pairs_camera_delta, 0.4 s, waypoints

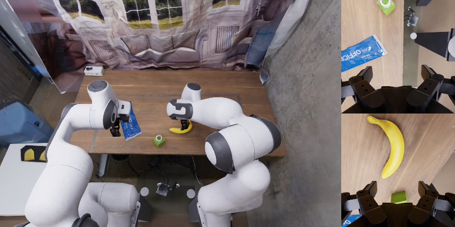R 57 64 1155, -18 60 78, 38 77 -51, 72. L -259 69 945, 1 52 86, 1 86 -52, 85. Camera 1155, 0 -52 -85

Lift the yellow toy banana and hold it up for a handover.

R: position x=+85 y=-32 z=+39 rotation rx=-4.8 ry=-17.8 rz=-8.3 grip=+1
